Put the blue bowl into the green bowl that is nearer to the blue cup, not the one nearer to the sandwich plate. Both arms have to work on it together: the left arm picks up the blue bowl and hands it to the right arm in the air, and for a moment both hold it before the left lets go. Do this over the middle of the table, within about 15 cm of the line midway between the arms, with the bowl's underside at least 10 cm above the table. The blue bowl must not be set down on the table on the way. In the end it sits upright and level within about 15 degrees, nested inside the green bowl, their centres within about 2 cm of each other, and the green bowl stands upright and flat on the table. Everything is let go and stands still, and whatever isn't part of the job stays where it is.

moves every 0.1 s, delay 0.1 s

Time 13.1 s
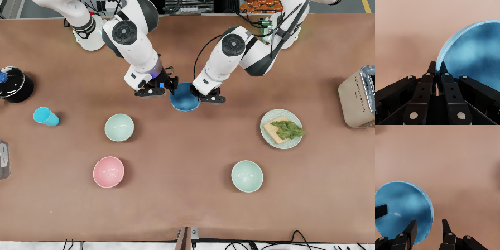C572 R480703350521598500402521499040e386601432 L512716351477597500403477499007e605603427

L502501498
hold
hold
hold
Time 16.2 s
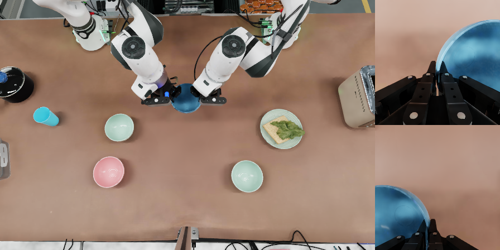C572 R483716348521598500402521499006e389605425 L513717350477597500403477498007e605603427

hold
hold
L499499500
L499499500500501500529
L499499500500501500529
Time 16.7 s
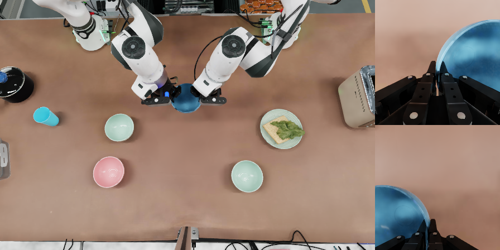C572 R483716348521598500402521499006e389605425 L513717350477597500403477498007e605603427

L499499500500501500529
R500497499 L501500500500500500515
R501495497 L502502500
R501495497 L503503500
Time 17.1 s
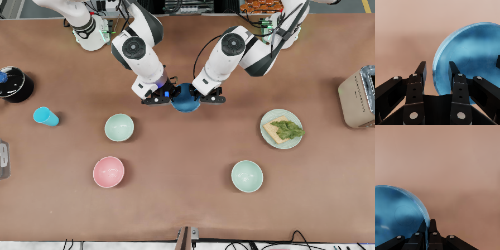C572 R483717349521598500402521499006e389605425 L512716350477597499403477499036e605603427

R501495498 L503504500
R501496498 L503504500
R501498499 L503503500
L502503501
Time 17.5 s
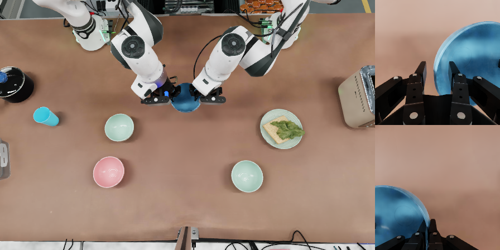C572 R483716349521598500402521499006e389605426 L512716350477597499403477499036e605603427

L501503501
L500502501
L502490501
L504478500
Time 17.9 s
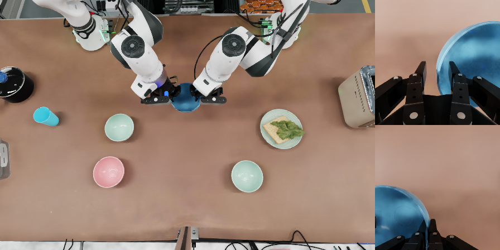C572 R483716349521598500402521499006e389605426 L513716350477597500403477499036e605602427

L510464501
L516452501
L519446502
R493501498 L529451502
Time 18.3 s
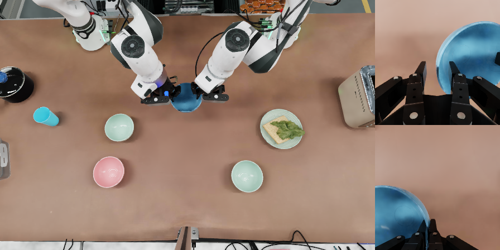C572 R483716349521598500402521499006e389605426 L514709350477597499403477499036e607600430

R486501495 L537459502
R480501494 L543467502
R467500492 L549475504
R457500491 L551480506
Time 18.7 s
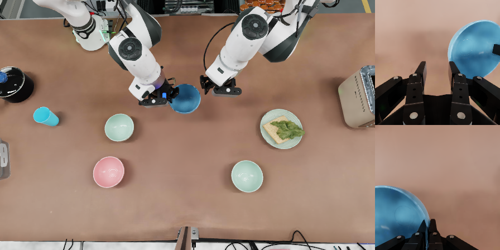C572 R480716347522598500402522500006e388605425 L523697349477597499403477499036e612597438

R452500493 L549483508
R447499495 L541486508
R446498496 L533488508
R447498497 L526490508
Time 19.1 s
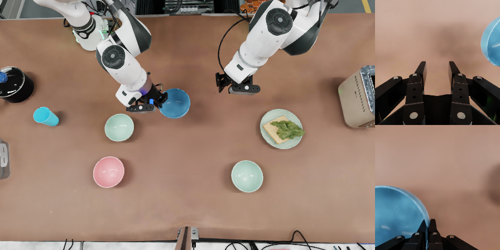C572 R469716342522598501402522500006e384604426 L536693349477597499403477499036e616594445

R446498497 L517493507
R446498497 L511495506
R447499498 L506496506
R447499498 L505497505
